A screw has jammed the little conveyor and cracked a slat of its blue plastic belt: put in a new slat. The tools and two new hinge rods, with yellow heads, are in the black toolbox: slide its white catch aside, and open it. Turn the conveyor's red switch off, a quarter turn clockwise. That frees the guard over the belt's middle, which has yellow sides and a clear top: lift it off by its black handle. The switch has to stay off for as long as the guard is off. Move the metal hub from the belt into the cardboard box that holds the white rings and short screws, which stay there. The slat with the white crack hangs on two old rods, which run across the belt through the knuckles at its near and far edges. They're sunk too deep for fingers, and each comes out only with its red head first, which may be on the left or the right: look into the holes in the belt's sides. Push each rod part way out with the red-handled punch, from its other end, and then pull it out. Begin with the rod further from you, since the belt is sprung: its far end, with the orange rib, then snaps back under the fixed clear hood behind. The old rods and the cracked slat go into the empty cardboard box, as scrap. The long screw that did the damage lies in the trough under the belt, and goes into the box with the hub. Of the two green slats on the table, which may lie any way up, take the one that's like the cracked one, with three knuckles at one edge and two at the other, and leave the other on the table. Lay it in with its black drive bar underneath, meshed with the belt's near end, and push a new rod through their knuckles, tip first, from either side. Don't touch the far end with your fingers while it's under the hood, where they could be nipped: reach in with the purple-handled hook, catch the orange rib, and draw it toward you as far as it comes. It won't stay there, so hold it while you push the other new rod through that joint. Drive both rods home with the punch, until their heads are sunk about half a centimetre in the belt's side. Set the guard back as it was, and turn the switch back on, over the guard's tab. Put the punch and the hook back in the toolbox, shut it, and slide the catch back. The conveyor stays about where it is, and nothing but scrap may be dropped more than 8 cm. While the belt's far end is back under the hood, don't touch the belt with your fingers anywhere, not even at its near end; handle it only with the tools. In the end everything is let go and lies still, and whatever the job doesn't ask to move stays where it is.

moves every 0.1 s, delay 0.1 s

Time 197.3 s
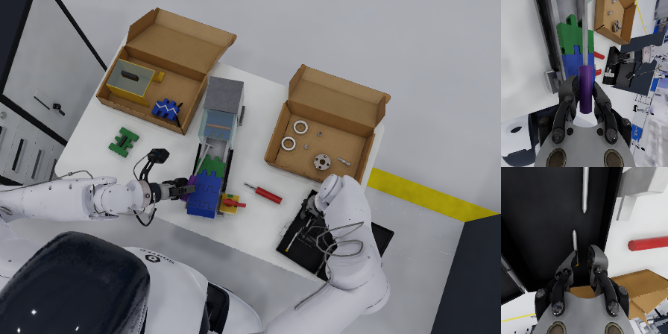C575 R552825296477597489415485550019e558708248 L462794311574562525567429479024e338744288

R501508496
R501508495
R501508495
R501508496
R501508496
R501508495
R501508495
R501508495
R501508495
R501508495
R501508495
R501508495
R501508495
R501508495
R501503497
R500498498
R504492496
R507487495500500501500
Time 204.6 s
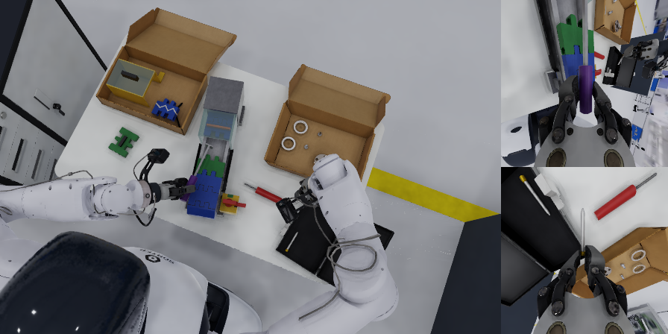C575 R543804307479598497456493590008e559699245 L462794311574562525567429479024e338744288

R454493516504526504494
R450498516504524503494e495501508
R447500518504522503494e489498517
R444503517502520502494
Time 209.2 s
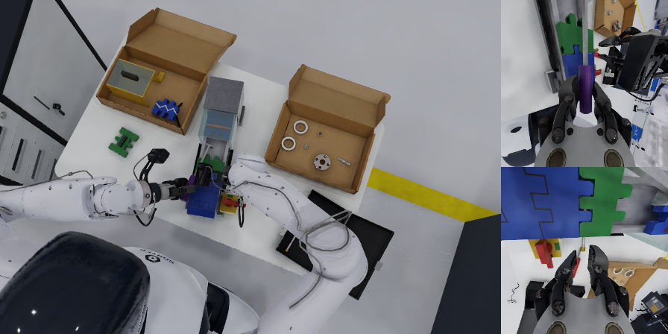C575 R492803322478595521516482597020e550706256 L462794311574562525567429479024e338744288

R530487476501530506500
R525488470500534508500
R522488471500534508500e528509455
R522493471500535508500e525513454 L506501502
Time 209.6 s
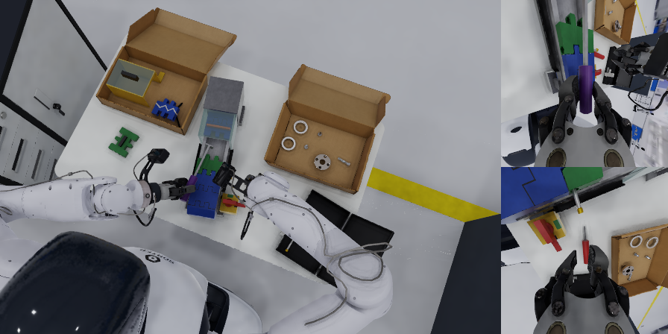C575 R505798313482593531555483582020e561705242 L462794311574562525567429479024e338744288

R521498468500535509500 L512503505
R523503466500534509500 L514503507
R524505466501534509500 L514504507
R523508467500534508500 L511502518
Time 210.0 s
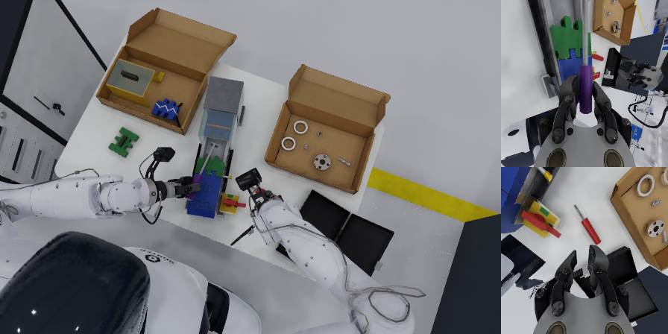C575 R515798302490591541590491542020e569710224 L467795313574562525567429479024e342747290

R521509468500534508500 L507501530
R523511467500534509500 L505500537
R526514464500535509500 L506498536
R525518466500534508500e499513462 L505498533
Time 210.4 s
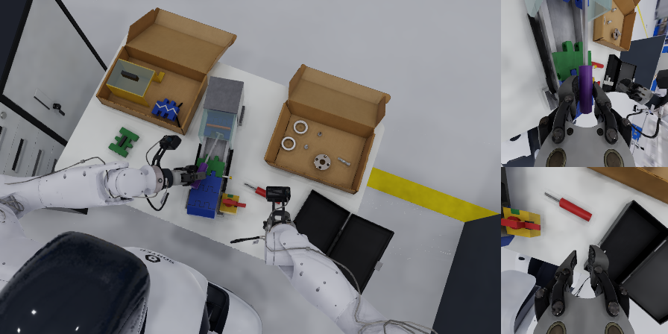C575 R526801290501590544600502492020e572713208 L470796323574563524567429479024e346748293

R521521469500532508500e497512470 L505498532
R519532470499525506500 L502498524
R519541471499520505500 L498496524504497500490
R511528481499511503500 L496495524506496500490
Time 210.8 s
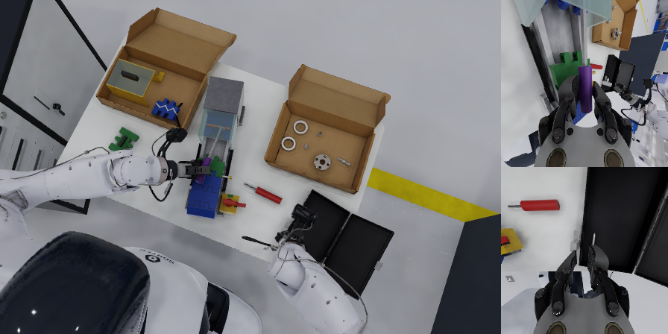C575 R536811279511590543587512453020e571717197 L473797325575563518566428479024e349748296

R504511491498503501500 L495495524506496500490
L495495524505495500490
L495495524505495500490
R499499502 L495495524505495500490
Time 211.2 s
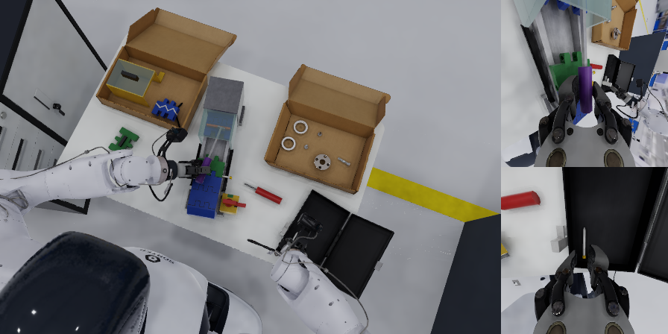C575 R538816275512591540584512447020e571718195 L473797325575563518566428479024e349748296

R499499502 L495495524505496500490
R499499502 L495495524505496500490
L495495524505495500490
L495495524506495500490
L495495524506495500490
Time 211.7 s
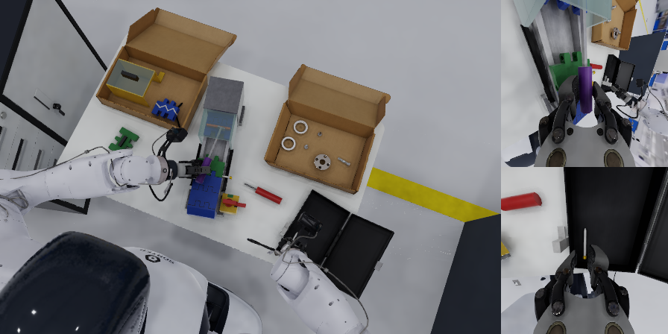C575 R538816275512591541584513447020e571718195 L473797325575563518566428479024e349748296

L495495524506495500490
L495495524505496500490
L495495523505496501490
L495495524505496501490
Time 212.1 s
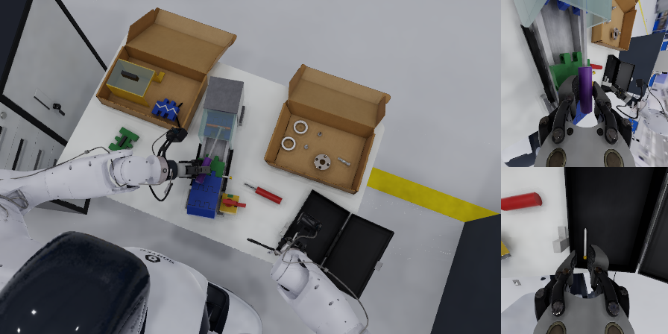C575 R538816275512591541584513447020e571718196 L473797326575563518566427479024e349748296

L495494523506495500490
L500500500500500500490
hold
L499499503
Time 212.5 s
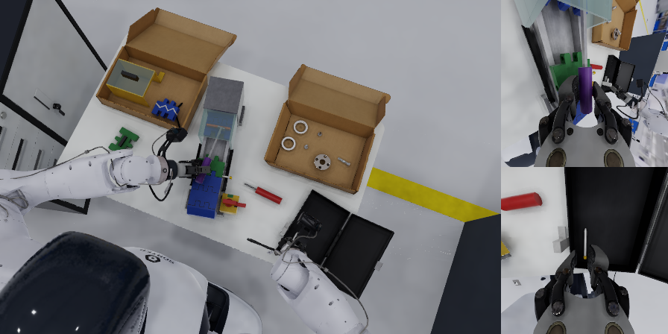C575 R538816275512591541584513447020e571719196 L473797326575563519566428479024e349748296

L500499503
L500499503
L500499503
L499499503
L499499503
L500499502
L500499502
R502515504500500500494 L497497499502501500490
R504531508500500499494 L493496496503502500490
R502531502 L494496498504502499490
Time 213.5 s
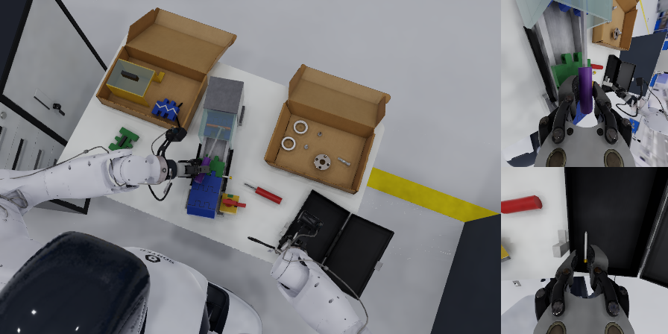C575 R538819277512590542584513447017e571720197 L472797326575563519566428478024e349747296

R499523497 L497499499504502498490
R499511497499500500486 L500501501
R499505497500500500486 L501502505
R499502497500500501495 L502501508
